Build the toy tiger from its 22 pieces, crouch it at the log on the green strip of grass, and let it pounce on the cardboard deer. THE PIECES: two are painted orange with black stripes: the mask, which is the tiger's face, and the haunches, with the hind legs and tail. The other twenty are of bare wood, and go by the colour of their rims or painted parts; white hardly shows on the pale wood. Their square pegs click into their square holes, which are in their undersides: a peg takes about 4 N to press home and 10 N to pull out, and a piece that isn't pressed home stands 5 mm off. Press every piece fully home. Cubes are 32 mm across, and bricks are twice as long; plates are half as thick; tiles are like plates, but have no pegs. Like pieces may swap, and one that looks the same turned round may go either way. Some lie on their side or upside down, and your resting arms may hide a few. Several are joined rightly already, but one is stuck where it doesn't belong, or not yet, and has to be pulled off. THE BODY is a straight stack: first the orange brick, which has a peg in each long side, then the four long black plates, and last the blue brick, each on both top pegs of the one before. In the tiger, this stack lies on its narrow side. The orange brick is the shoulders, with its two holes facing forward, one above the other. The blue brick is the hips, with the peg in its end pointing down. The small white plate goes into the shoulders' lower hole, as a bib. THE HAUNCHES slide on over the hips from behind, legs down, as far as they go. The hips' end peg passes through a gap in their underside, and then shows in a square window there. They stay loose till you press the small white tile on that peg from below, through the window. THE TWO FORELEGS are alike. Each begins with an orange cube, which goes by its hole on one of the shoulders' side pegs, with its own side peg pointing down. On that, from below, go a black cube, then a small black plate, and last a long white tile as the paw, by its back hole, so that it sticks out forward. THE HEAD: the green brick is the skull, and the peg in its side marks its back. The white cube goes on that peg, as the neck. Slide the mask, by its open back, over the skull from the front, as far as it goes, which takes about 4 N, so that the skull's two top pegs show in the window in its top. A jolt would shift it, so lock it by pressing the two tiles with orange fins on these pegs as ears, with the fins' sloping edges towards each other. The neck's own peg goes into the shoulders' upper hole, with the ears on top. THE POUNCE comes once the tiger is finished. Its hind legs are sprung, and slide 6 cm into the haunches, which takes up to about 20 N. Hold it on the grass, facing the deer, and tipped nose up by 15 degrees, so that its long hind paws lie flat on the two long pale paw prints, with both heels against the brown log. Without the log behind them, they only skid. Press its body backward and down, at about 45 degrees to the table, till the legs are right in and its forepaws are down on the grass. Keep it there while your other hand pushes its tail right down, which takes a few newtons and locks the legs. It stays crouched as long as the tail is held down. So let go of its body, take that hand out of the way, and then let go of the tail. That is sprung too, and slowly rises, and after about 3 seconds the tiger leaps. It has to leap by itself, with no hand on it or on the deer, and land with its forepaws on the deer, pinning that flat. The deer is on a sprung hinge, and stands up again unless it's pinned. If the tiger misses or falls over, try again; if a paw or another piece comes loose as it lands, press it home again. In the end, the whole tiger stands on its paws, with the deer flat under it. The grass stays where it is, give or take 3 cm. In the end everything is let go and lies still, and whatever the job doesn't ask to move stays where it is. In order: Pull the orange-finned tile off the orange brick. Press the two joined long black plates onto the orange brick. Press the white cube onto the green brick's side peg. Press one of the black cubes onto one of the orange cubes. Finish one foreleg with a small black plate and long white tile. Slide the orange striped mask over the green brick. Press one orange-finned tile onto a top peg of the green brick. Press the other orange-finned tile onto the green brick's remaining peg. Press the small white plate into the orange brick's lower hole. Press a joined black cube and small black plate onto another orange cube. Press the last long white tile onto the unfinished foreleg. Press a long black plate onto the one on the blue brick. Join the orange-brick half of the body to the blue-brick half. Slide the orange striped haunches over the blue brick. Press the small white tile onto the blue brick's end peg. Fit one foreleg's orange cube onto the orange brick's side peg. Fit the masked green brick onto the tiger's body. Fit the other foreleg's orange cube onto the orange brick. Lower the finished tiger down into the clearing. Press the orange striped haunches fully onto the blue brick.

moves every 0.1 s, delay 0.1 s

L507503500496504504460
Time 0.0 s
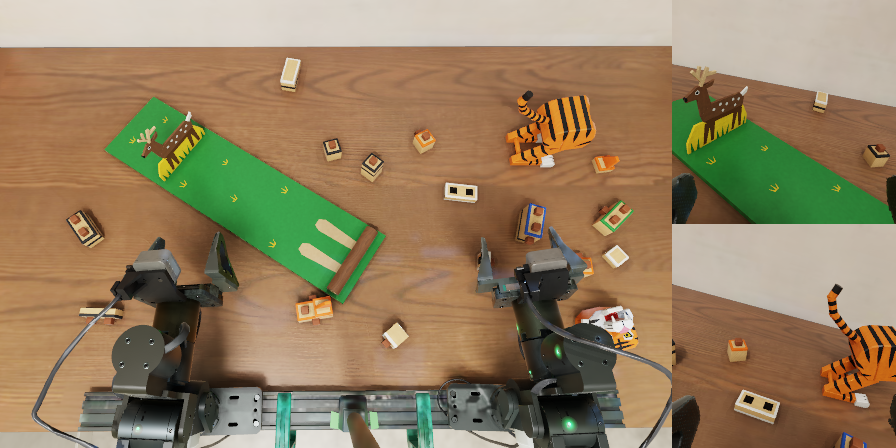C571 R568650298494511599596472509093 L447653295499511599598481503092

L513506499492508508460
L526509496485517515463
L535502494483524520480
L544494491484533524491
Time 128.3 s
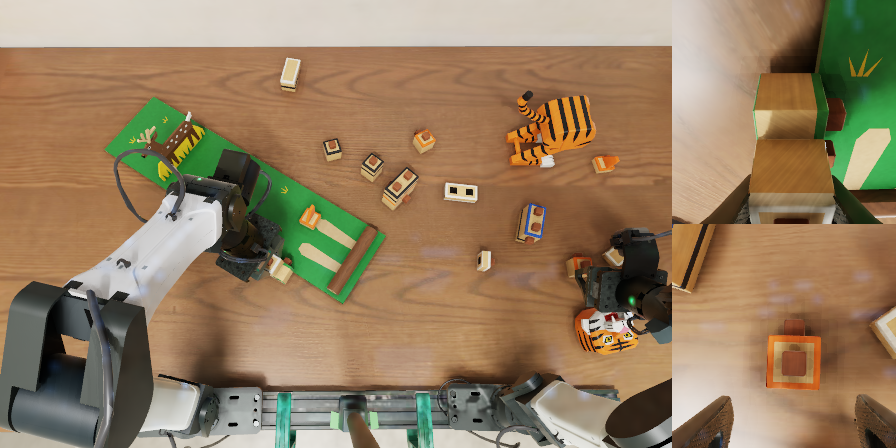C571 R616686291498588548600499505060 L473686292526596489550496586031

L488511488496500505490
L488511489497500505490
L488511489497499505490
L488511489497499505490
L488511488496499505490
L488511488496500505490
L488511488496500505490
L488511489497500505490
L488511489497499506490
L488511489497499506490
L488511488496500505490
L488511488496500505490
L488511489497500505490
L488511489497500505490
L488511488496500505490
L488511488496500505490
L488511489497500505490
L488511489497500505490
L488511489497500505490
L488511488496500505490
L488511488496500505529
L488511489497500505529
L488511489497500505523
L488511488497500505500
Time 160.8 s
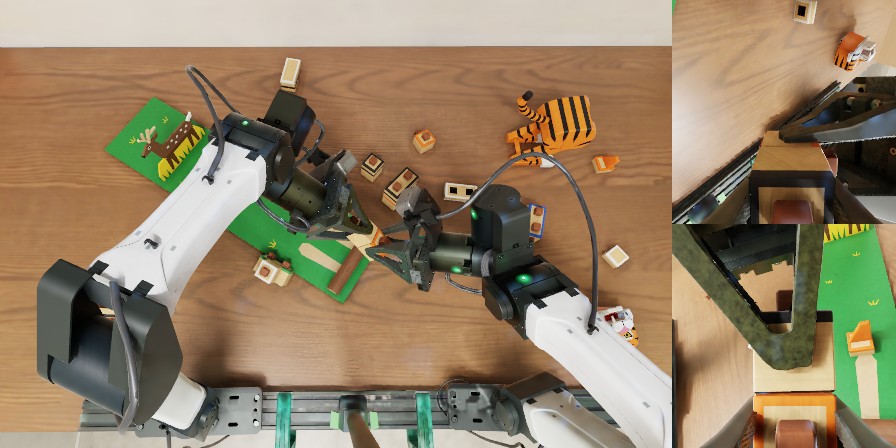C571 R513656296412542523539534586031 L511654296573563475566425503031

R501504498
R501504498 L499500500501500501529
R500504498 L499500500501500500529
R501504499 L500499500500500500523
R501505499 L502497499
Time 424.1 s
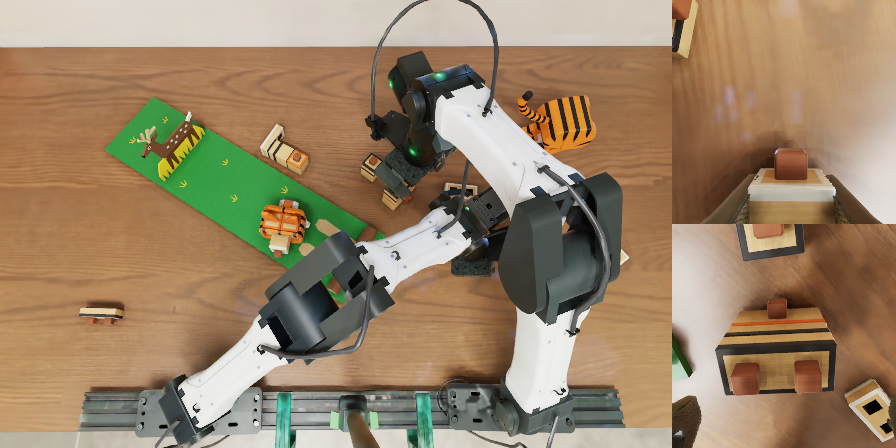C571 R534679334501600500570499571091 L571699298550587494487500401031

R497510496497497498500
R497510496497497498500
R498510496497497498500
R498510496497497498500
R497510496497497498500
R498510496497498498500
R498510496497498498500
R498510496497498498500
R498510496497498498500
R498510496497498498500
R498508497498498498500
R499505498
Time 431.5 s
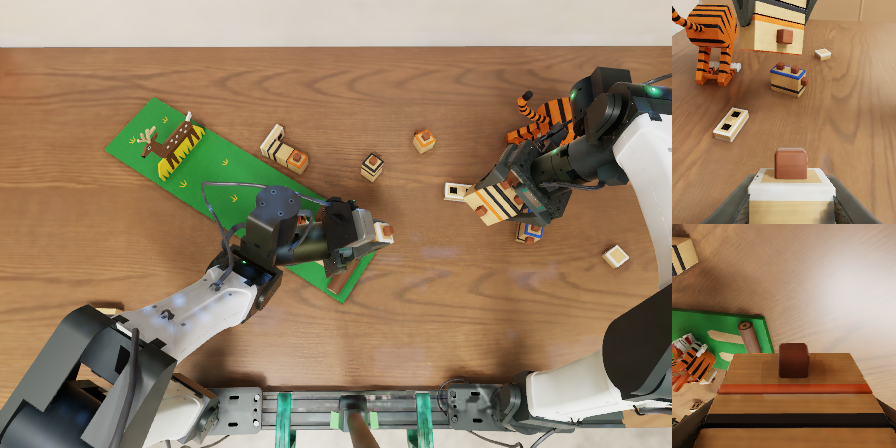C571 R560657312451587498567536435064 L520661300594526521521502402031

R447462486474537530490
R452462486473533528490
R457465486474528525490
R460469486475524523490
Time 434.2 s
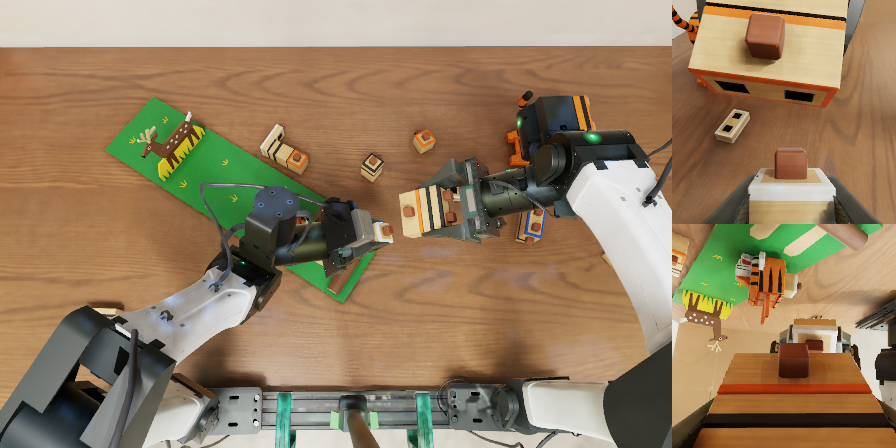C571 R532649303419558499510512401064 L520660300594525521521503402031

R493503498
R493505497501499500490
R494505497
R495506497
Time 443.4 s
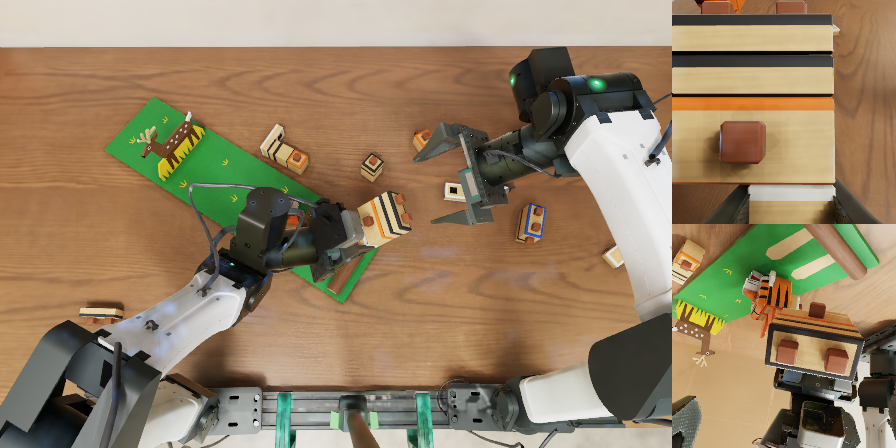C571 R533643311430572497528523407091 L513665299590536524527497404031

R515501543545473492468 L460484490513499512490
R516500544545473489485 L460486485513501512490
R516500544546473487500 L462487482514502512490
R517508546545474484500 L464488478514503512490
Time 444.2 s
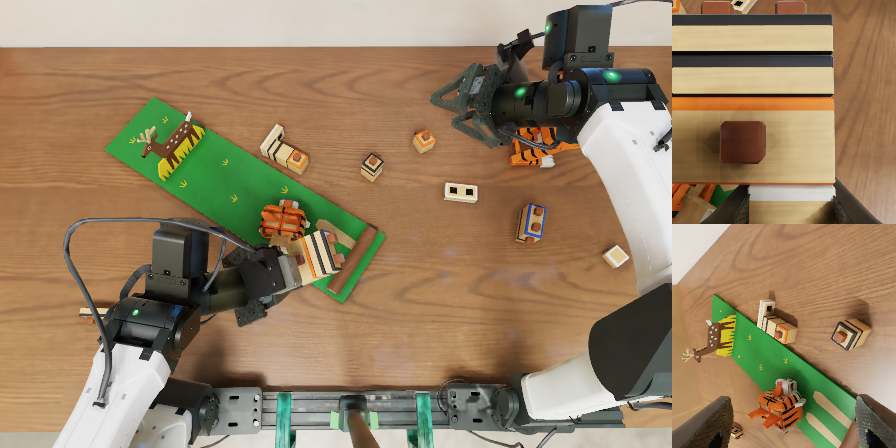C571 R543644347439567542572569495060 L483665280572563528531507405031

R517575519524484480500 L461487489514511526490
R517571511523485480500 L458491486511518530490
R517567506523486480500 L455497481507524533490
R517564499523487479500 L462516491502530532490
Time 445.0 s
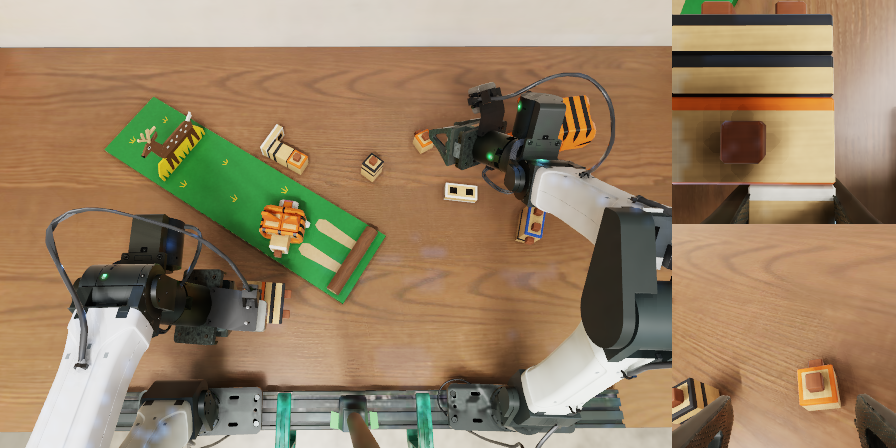C571 R552676356448554567585521549060 L460678273533594501488505401031

R511540482513494482500 L494539495495515510490
R504536490508495487500 L498528494497509505490
R499535498504497490500 L500521495498506502490
R495531502500499494500 L502512496498505500490
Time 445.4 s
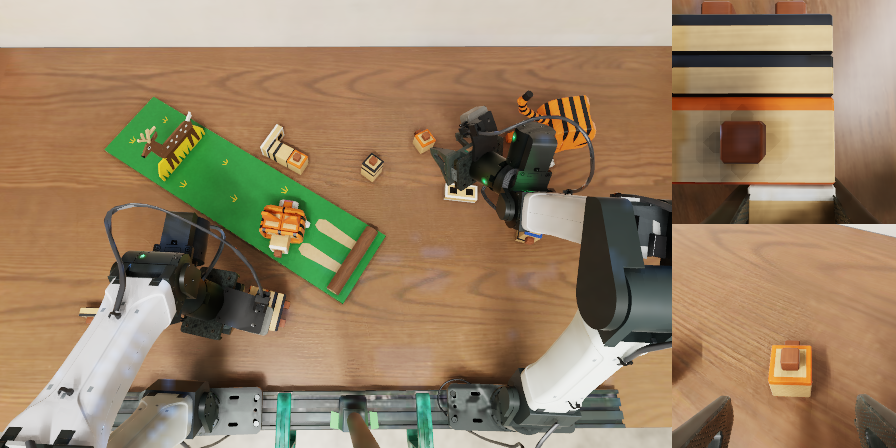C571 R553683354452550571583502555060 L458688272525597495479501402031

R492525504498500497500 L503506496499504500490
R492514503 L504502497499504499490
R493506504 L504502497499504499490
R495502503 L504501498500504499490
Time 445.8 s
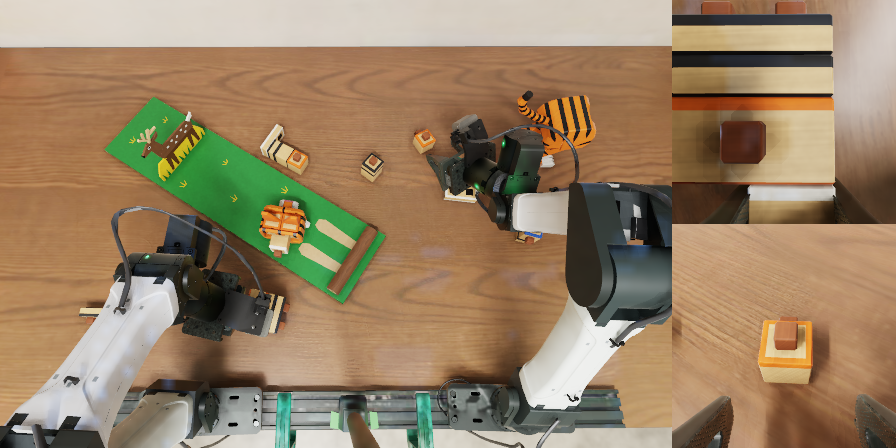C571 R553689355453553571583499555060 L458690272524597494478500402031

R496502502 L504501498500503499490
R496503501 L504501498499503499490
R495503501 L504501498499503499490
R495503501 L504501499500503499490
R495503501 L504501499500503499490
R495503501 L504501498500503499490
R495503501 L504501498499503499490
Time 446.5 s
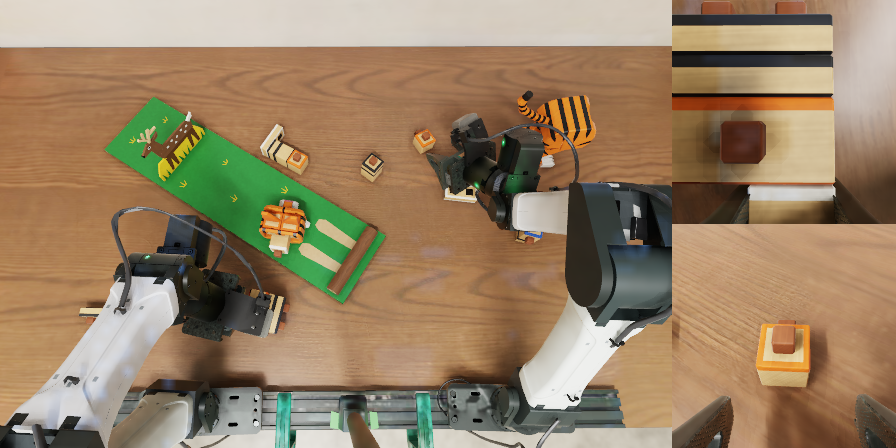C571 R553689355454553571583499555060 L458690272524597494478500402031

R496504501 L504501498499503499490
R498503500 L504500498500503499490
L504500499500503499490
L504501499500503499490
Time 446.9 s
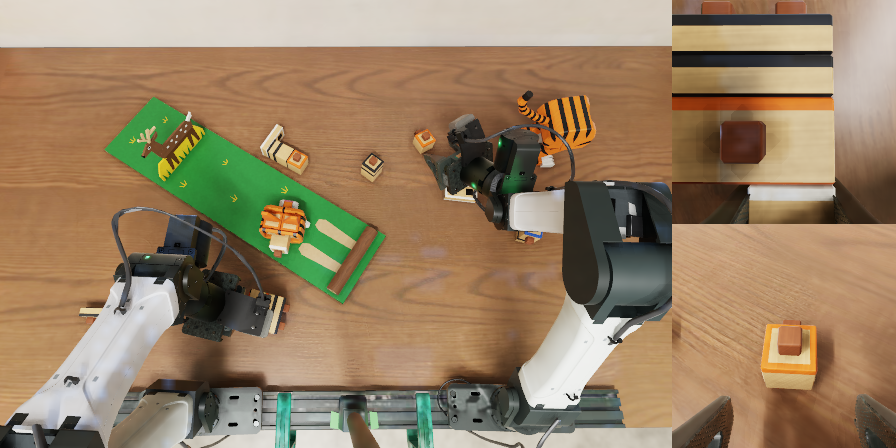C571 R552690355453553571583499556060 L458690272524597494478500402031

L504500499500503499490
L504501498499503499490
L504501498499503499490
L504500499500503499490
L504500499500503499490
L504501499500503499490
L504500499500503499490
L504500498499503499490
L504501498499503499490
L504501499500503499490
L504500499500503499490
L504506498499503499490
L504510499500503499490
L504512497499503499490
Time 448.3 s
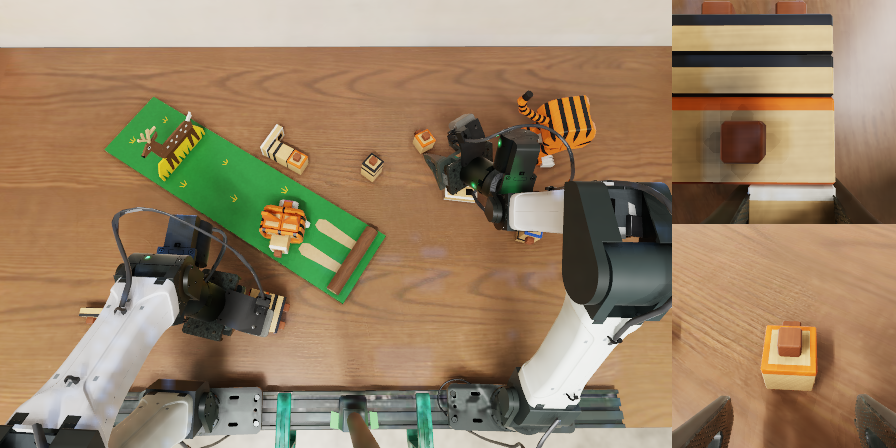C571 R552690356454553571583499555060 L458691272525597495478501402031

L504510495498503499490
L504507496498503499490
L504506497498503499490
L504504497499503499490
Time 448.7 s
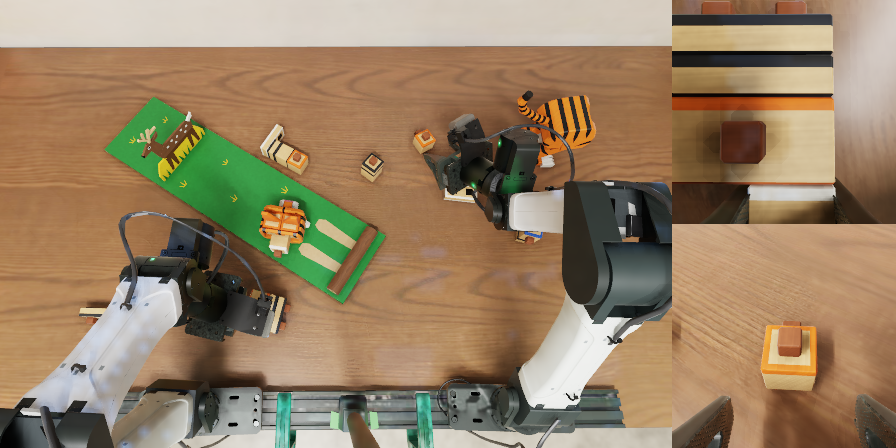C571 R552690356454553571583499555060 L458693272525597495478500402031

L504503496499503499490
L504502496499503499490
L504502496499503499490
L504502496499503499490
L504502496499503499490
L504502496499503499490
L504502496499503499490
L504502496
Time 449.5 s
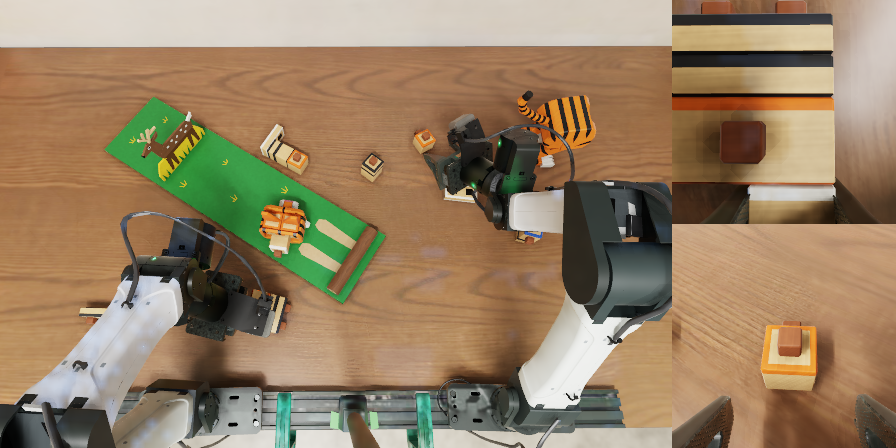C571 R552690356454553571583499555060 L458694272524597495477501403031

L503502496
L502502496
L502502496
L502502496
R494503507501502500500 L502500496
R488505514502504500500 L502497496
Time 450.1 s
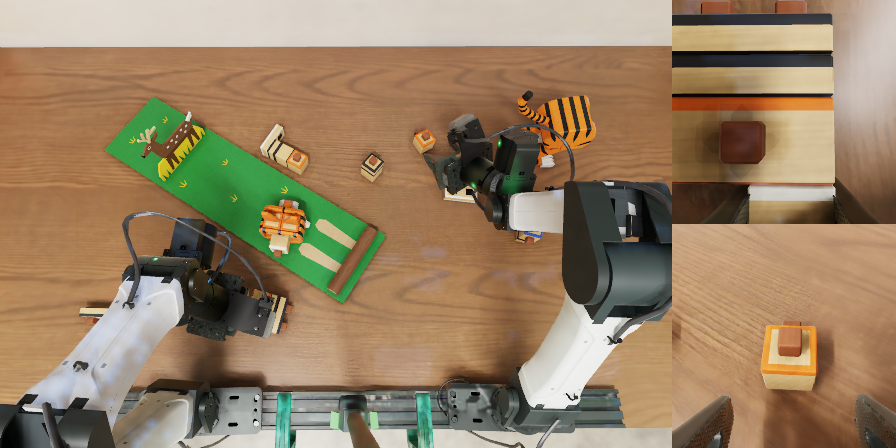C571 R552690356454553571583499555060 L459694272525597495476501403031

R485509519501505500500 L502497497499501499529
R487511522500505500500 L502497498499501499529
R493508521500505501500 L501498499499500500523
R496507518500504501500 L501498501
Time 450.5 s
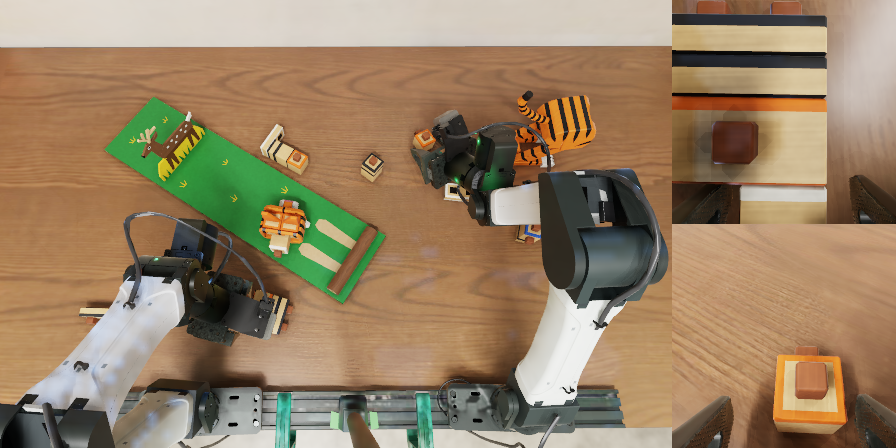C571 R546694361455552573584498554060 L459694271525597494475500403058

R499502511 L501497501
R501499507 L501497501
R501497504 L500498501
R501497503 L500498502
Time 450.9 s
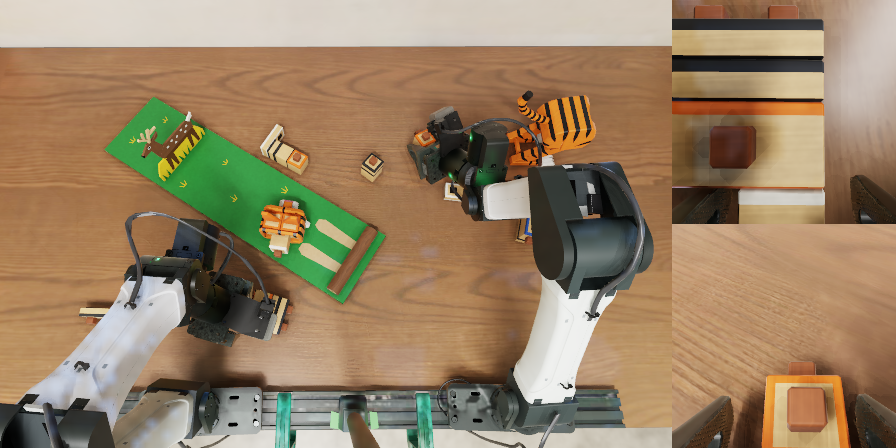C571 R545695364457552574586498552060 L459694271525597493474500403058

R501498503 L500497502
R501498503 L500497502
R501498503 L500497502
R501498503 L500497502
R501498502 L500497502
R501499502 L500498503
L500498503
L500498503
L500498503
L500498503
L500498503
L500498503
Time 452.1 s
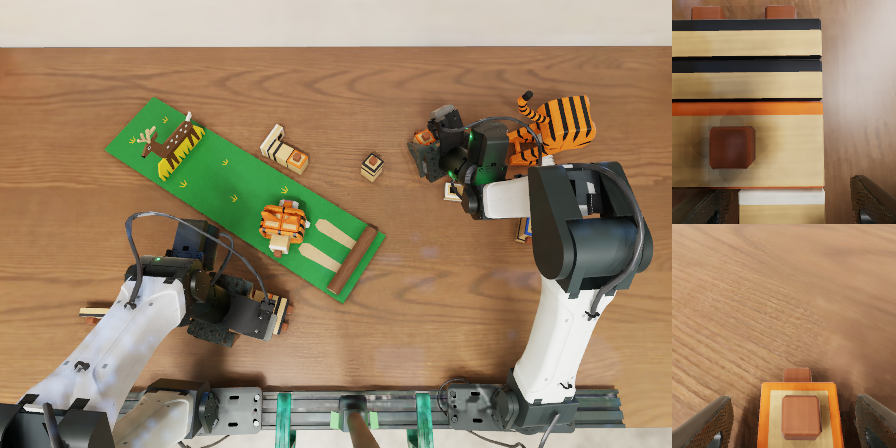C571 R545695365457552574586498551060 L459694271524597493475499403058

L500498503
L500498504
L500498504
L500498504
L500499504
L500499503
L500499503
L500499503
L500499503
R500500500500500500460 L497489505
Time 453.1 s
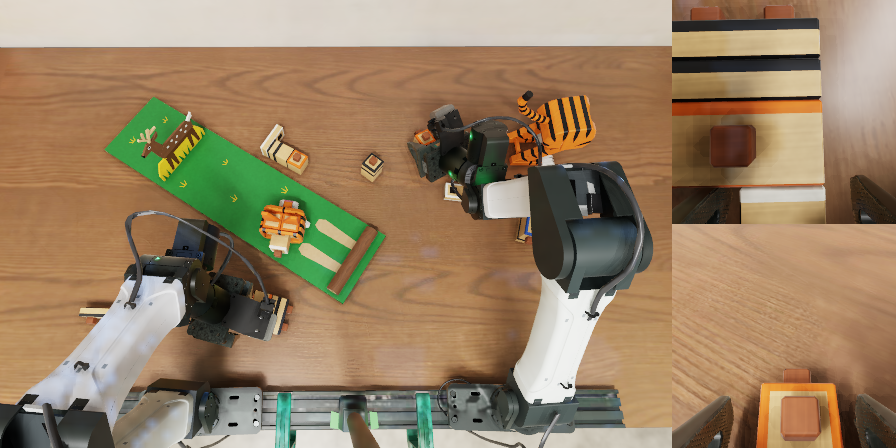C571 R545695365457552574586498551060 L459693271524597492475499403058

R500499500500500500460 L494479506502499500500
R500500500500500500462 L492459513504498500500
R500500500500500500470 L491445518506498501500
R500500500500500500470 L497437533509493502500
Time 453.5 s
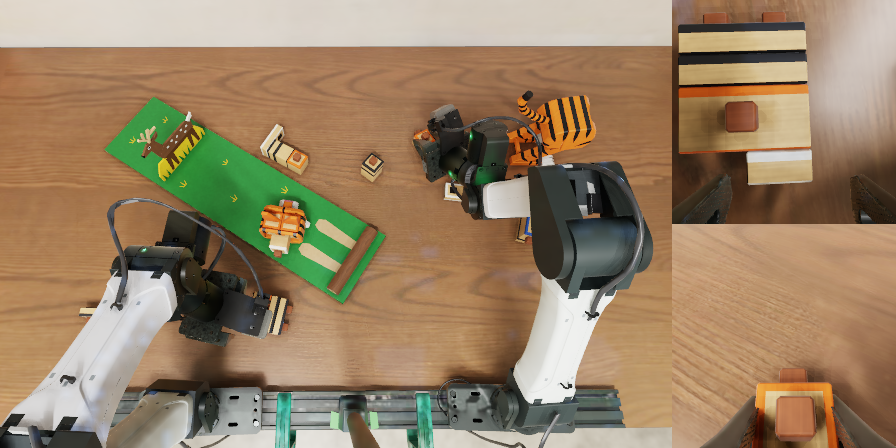C571 R545695365457552574586498551031 L458685271525596490478495403058

R500500499500500500470 L502437542509489503500
L511453555508480504500
L519470564506473504500
L529488565503467502500
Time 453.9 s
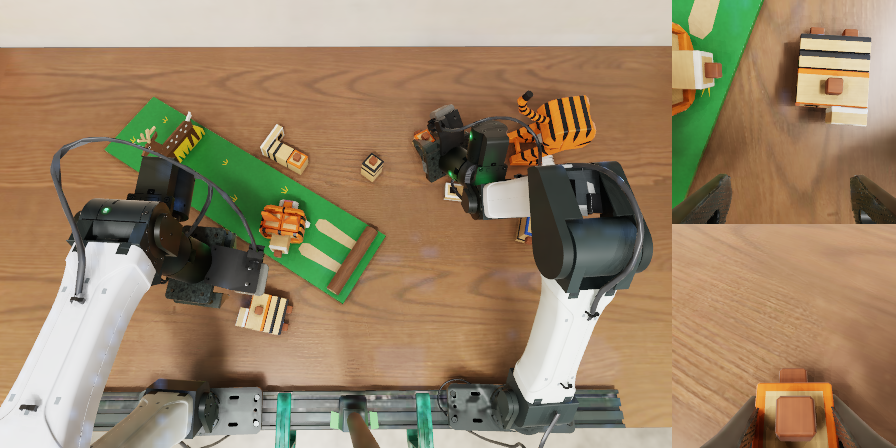C571 R545695365457552574586498551031 L460664286524597502489505401058

L533494567504464500500
L539498564504463497500
L543499562504462496500
L549501557503463493500
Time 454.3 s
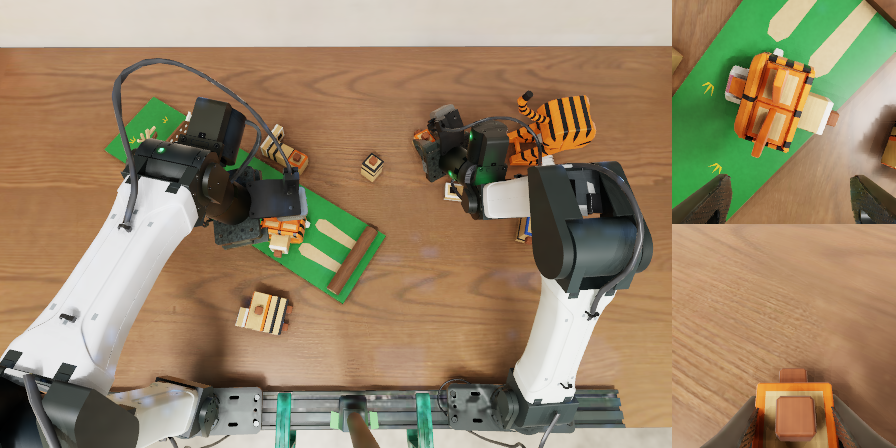C571 R545695365457552574586498551031 L475662311524596517524512404058

L553502555503463491500
L556505550502464489500
L559507546501464487500
L557514539500467487500
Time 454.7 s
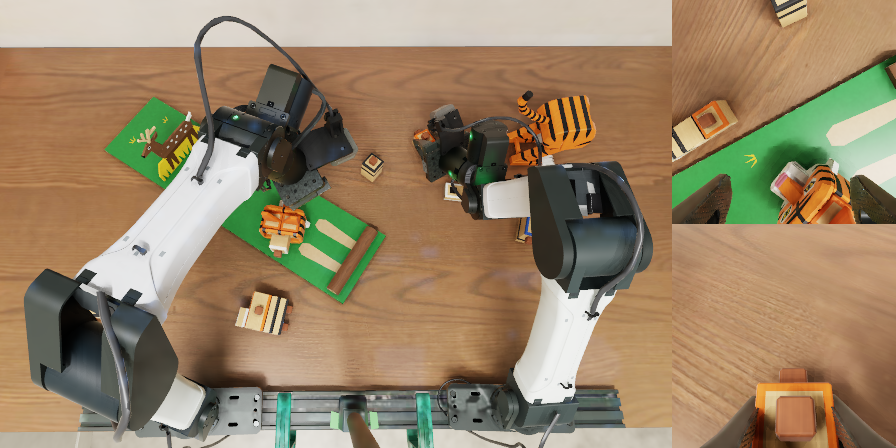C571 R545695365457551574586498551031 L492663327527592529551512415058

L555519533500470486500
L540530523499476490500
L528538516499481493500
L516538513499487496500
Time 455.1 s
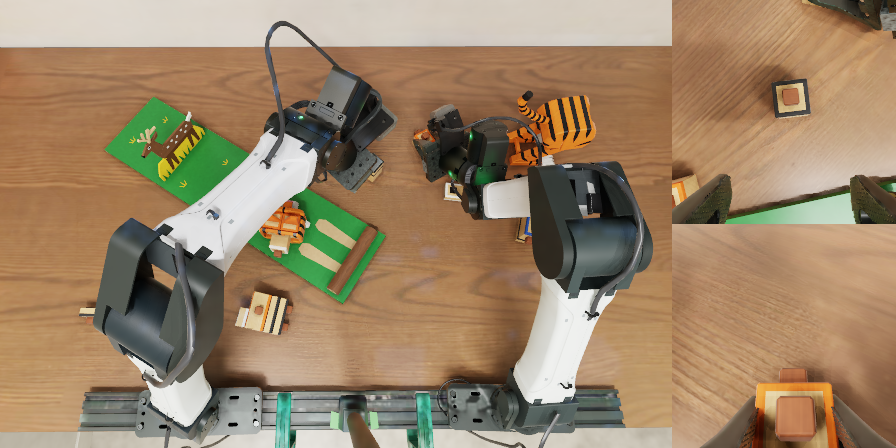C571 R545695365457551574586498551031 L511670337533587537571503430058

L508540508498491499500
L502539503497494502500
L501535500497497504500
L499526498498498504500
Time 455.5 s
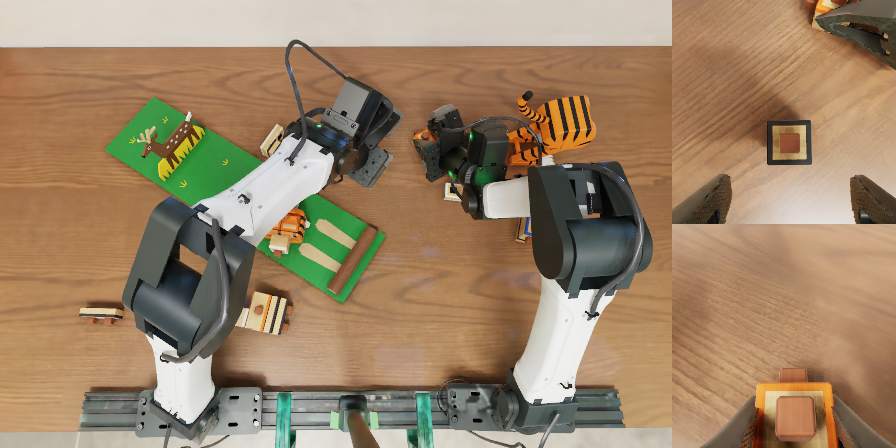C571 R545695365457551574586498551031 L516679342534585540577499436058

L498517497499499504500
L498512498500499503500
L498511498500499503500
L497511497500499503500
L497511497500499503500
L497511497500499503500
L497511497499499503500
L497511497499499503500
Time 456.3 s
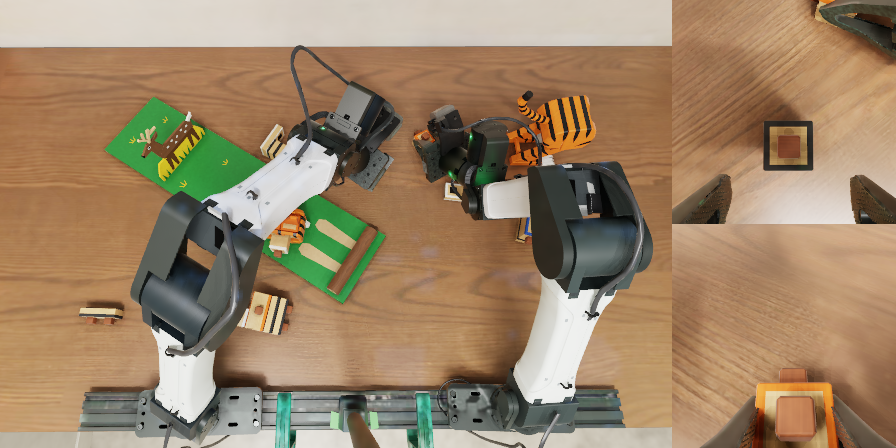C571 R545695365457552574586498551031 L516681342534586539578499437058

L497511497499500503500
L497511496499500503500
L498511496499500503500
L497511496499500503500
L497511496499500503500
L497511497499500503500
L497511496499500503500
L497511497499500503500
L498510496499500503500
L497511496499500503500
L497510497499500503500
L497510497499500503500
L498510497499500503500
L498510497499500503500
L497510497499500503500
L498509497
L498509497
L501517500
L505526504
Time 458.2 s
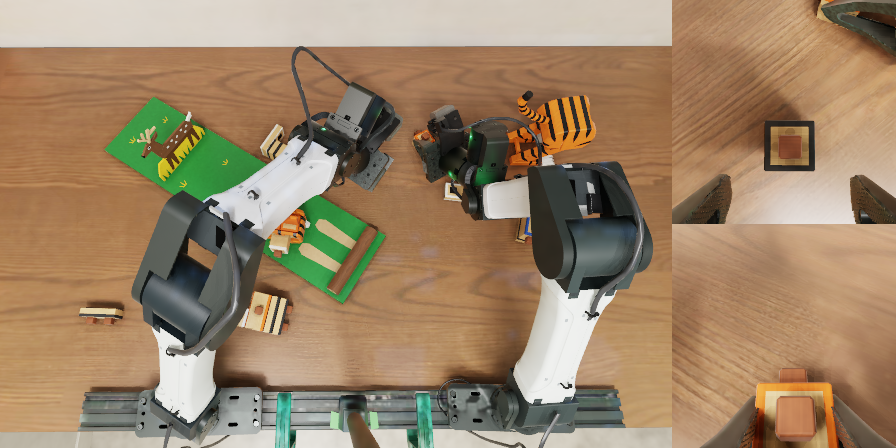C571 R545695365457552574586498551031 L516682342533586539578499437058

L508533507
L510533510
L510522512
L510512513
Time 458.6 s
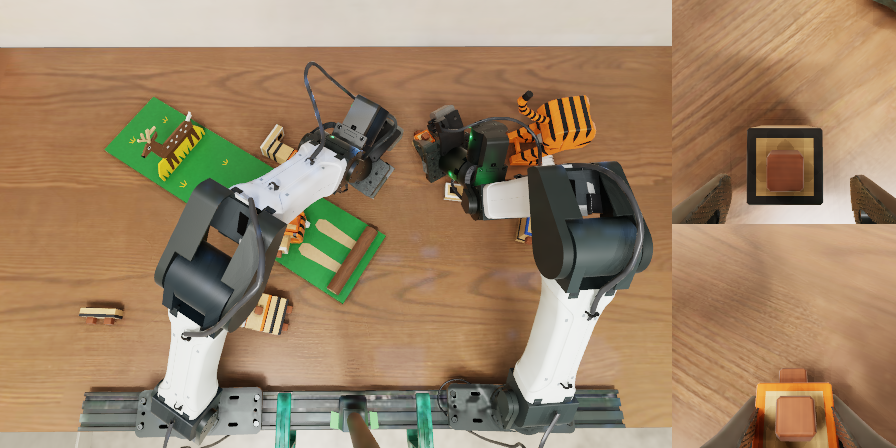C571 R545695365457552574586498551031 L517693342531588536577499437058

L507503511503499500500
L506498509503499500500
L504497507503499500500
L504497506
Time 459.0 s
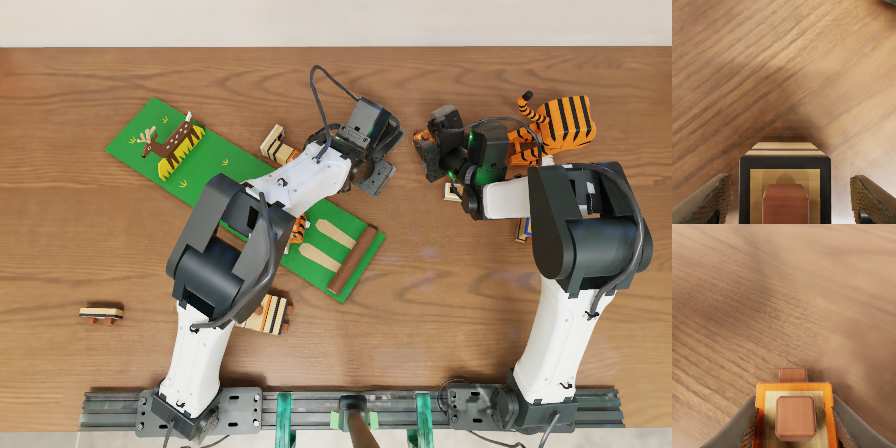C571 R545695365457552574586498551031 L519696344531588536578499437058

L503498506
L503498505
L503498505
L503498505
L503498505
L503498505
L503499504
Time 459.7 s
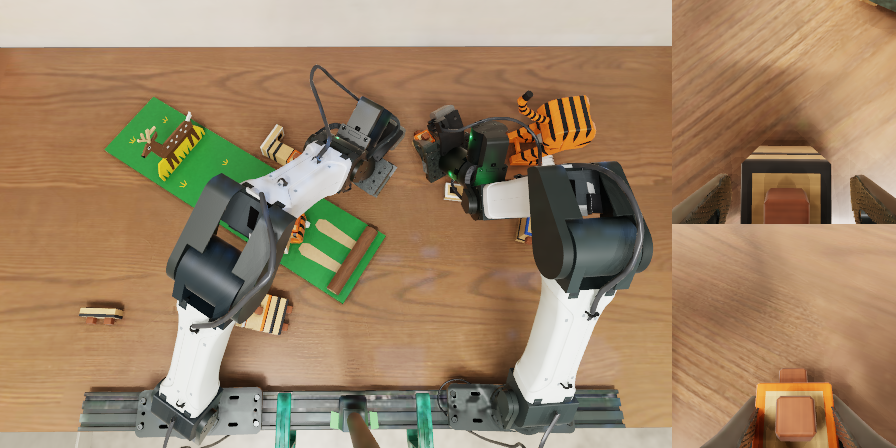C571 R545695365457552574586498551031 L519695344531587537578499437058

L502499504
L501500502
hold
hold
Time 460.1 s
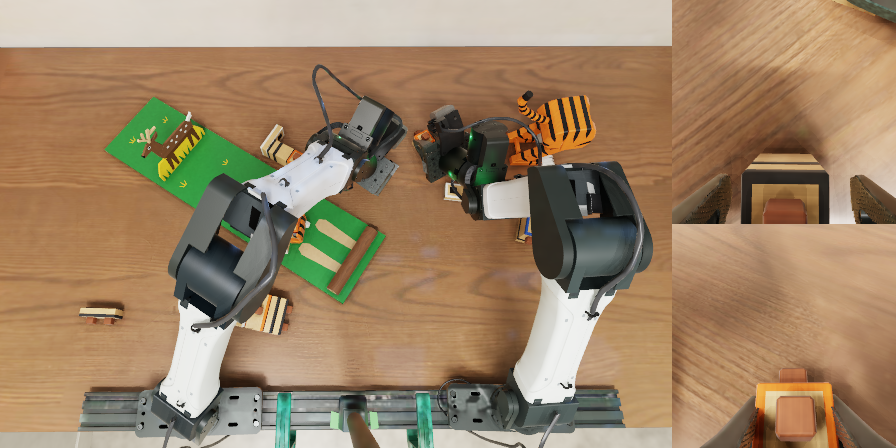C571 R545695365457552574586498551031 L519695345531587539578500437058

hold
L500501501500500500460
L500501501500500500460
L500500500500500500462
L500500500500500500469
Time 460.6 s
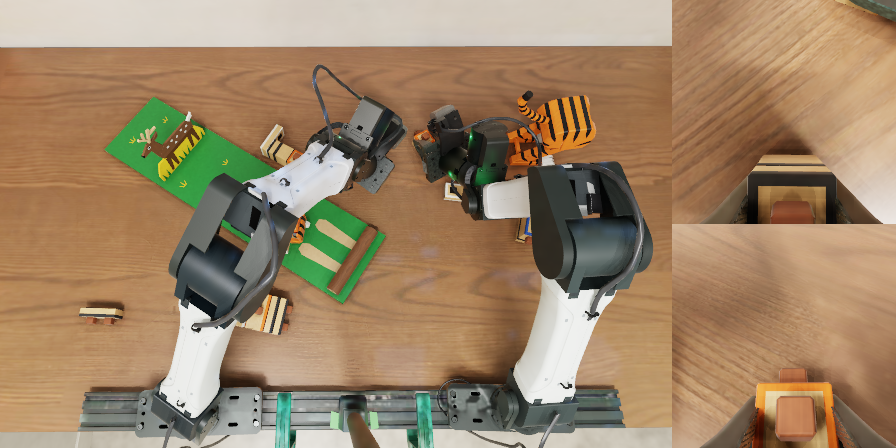C571 R545695365457552574586498551031 L519695345531587539578500438031

L500500501500500500469
L500500500500500500469
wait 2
L500489500
L500478500
R500489501 L492462498495497498490
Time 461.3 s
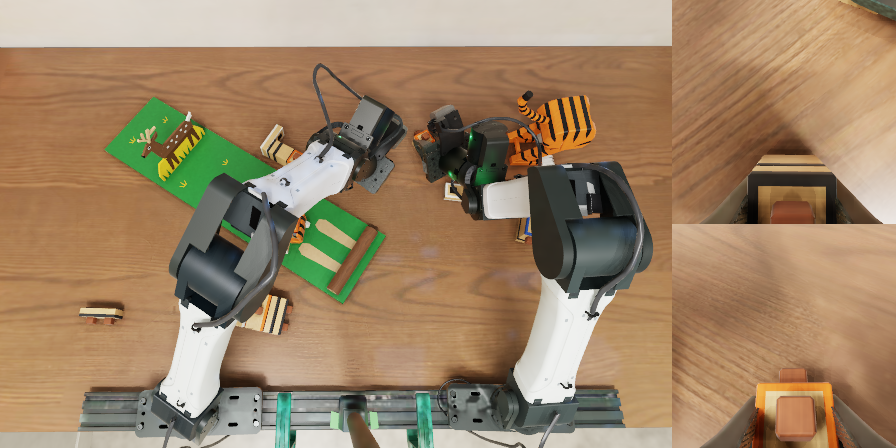C571 R545695364457552574586498551031 L519695345530588537578500438031

R500478501 L485447496491495495490
R495459495502499498490 L473434492485489490490
R490441491505498498490 L464423491481484485490
R482431479508496496490 L458418486478479481490
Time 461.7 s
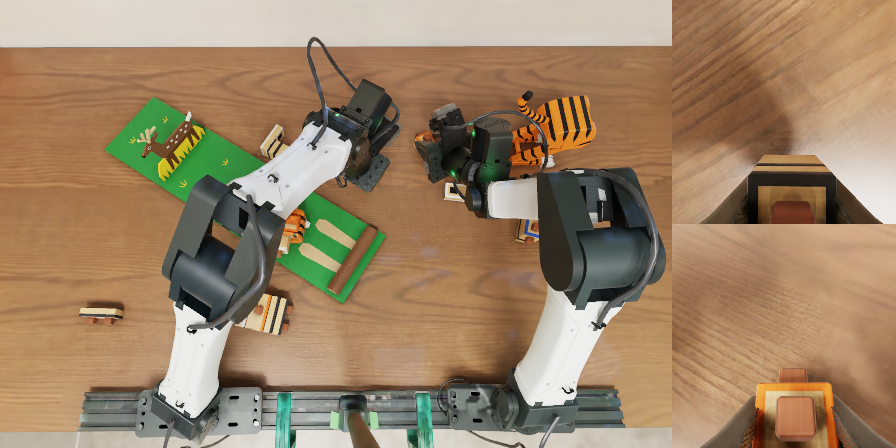C571 R545691361458555572586500551031 L513687338525595521582491443031

R476431468510494494490 L460419479476478479490
R476441456509493492490 L464428469473475477490
R479449450508494491490 L467436464471473475490
R482456445509494490490 L471453463470470474490
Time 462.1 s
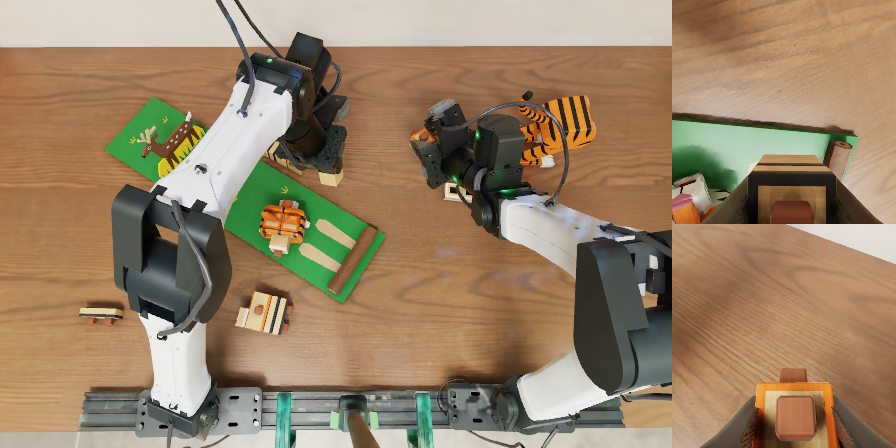C571 R538670348456553572583493556031 L497668330535594498590466474031

R484461443510494490490 L475466465470469474490
R483470440511493489490 L480478463469470475490
R482477438512492488490 L483486462467471476490
R477487439514490485490 L488486467471473478490
